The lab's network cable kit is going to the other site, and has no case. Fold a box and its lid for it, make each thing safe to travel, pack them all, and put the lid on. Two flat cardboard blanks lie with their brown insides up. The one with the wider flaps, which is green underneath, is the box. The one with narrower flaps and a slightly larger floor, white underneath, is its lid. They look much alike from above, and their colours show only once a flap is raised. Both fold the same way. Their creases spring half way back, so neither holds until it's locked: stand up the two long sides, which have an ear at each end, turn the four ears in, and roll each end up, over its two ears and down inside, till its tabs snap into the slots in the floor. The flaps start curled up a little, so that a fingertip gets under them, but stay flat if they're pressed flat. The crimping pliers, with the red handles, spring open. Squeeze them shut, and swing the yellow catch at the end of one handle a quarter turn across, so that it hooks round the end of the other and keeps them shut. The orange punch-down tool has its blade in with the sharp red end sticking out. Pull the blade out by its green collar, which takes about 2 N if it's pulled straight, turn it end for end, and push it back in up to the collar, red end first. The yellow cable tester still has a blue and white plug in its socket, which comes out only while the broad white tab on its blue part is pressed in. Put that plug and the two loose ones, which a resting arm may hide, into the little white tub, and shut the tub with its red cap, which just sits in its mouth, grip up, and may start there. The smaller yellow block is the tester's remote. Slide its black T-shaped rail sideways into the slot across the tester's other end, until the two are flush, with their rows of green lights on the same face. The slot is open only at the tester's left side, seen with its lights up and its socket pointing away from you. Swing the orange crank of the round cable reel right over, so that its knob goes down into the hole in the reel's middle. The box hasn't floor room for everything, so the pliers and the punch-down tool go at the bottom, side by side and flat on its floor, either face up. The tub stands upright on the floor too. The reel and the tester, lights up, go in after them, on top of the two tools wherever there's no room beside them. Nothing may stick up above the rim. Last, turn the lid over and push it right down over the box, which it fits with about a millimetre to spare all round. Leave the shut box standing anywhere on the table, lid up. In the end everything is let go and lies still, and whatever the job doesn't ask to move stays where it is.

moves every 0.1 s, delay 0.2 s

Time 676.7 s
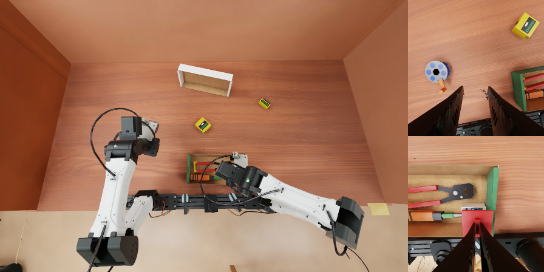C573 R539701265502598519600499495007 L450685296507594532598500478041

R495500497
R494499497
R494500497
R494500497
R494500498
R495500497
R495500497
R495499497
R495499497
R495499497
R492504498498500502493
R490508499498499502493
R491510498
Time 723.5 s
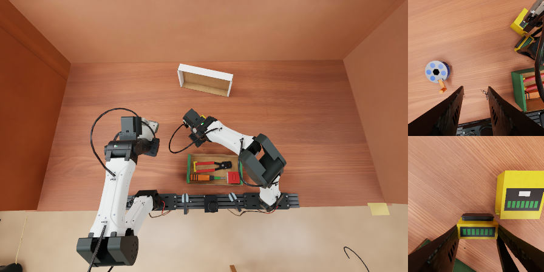C573 R498715314486597518577499564056 L450685296507594532598500478041

R502506500
R501507500
R501507500
R501507500
R501507500
R501507500
R501506500
R501504500
hold
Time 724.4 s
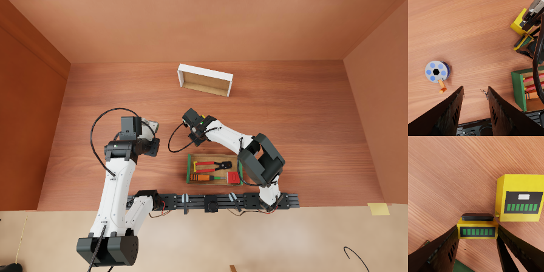C573 R498715314487598517577499564055 L450685296507594532598500478041

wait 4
R503501503501500499490
R505501505
R506501506
R506501506501500499490
R505501505
R504501504
R504501503
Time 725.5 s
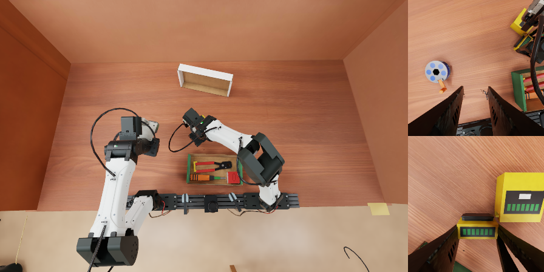C573 R498716314487598517577499564055 L450685296507594532598500478041

R504501503
R503501503501499499514
R503501503501499499505
R504501503
R504501503
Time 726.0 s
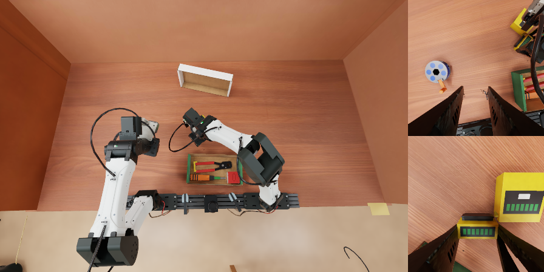C573 R498716314487598517577499564060 L450685296507594532598500478041

R504501503
R504501503
R504501503
R501500501
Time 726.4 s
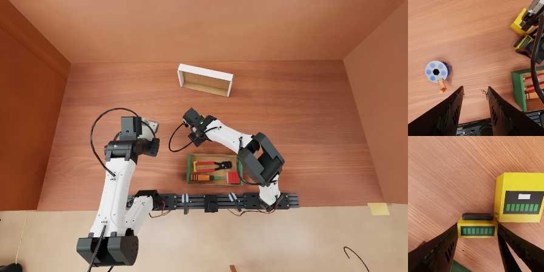C573 R498716314487598517576499564061 L450685296507594532598500478041

R499500499500500500500
R498500499
R498500499
R498500499
R498500499
R498500499
R498500499
hold
R503501501
R507502503499500501500
R509502503
R511502504
R511501503
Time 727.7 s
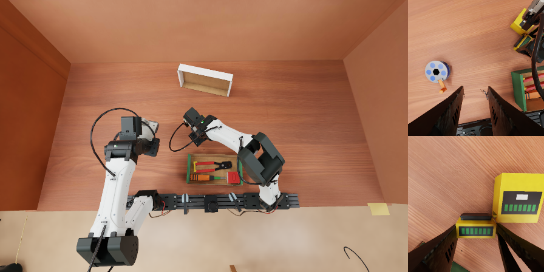C573 R499716315487598518576498564061 L450685296507594532598500478041

R510501502
R506501501
R503501501
hold
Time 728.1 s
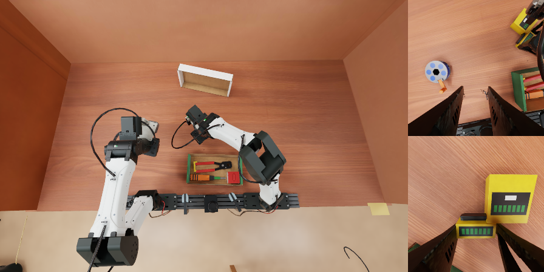C573 R501716318488598518577498564061 L450685296507594532598500478041

hold
hold
hold
hold
hold
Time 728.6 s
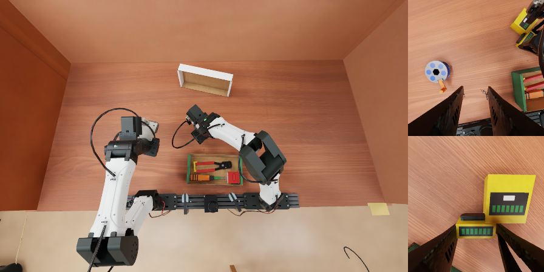C573 R502716318488598518576498564061 L450685296507594532598500478041

hold
hold
hold
R504499503
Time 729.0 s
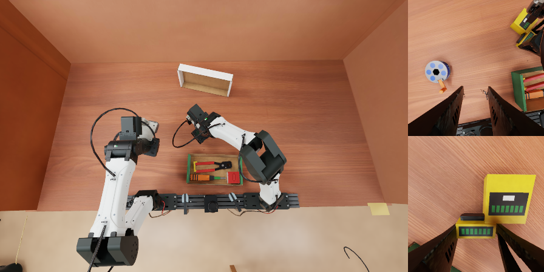C573 R502716318487598517576499565061 L450685296507594532598500478041

R507499506
R506499506
R505499507
R504499506
R505498507
R506498508
